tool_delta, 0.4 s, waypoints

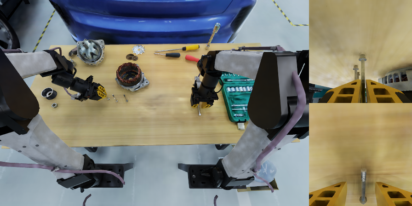R 212 542 233, -2 96 -28, 100 0 -6, 30. L -241 512 273, 62 79 1, 1 -1 100, 4. Camera 557, 0 91 41, 100 0 0

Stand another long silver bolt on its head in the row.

R495504514498495501501 L503488510504498497496
